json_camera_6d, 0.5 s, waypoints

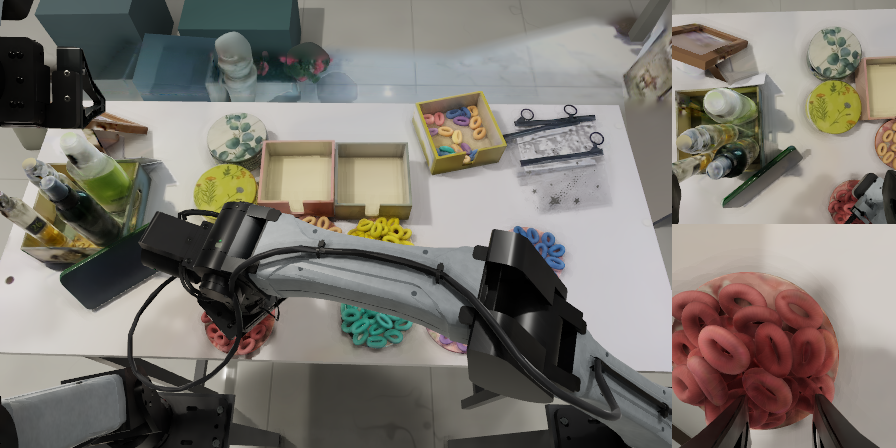R -118 116 651, -12 39 91, 73 -59 35, 33. L -282 -119 457, 4 -6 100, 100 3 -4, 98. Camera 679, -2 -43 -90
{"right": {"position": [-0.118, 0.116, 0.651], "rotation": [-0.677, -0.705, 0.213, 0.727, -0.593, 0.347], "gripper": 0.033}, "left": {"position": [-0.282, -0.119, 0.457], "rotation": [0.025, -0.998, -0.066, 0.999, 0.028, -0.042], "gripper": 0.098}}

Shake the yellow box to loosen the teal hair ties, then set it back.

{"right": {"position": [-0.112, 0.094, 0.622], "rotation": [-0.662, -0.729, 0.174, 0.730, -0.573, 0.373], "gripper": 0.031}, "left": {"position": [-0.282, -0.119, 0.457], "rotation": [0.025, -0.997, -0.067, 0.999, 0.028, -0.042], "gripper": 0.098}}
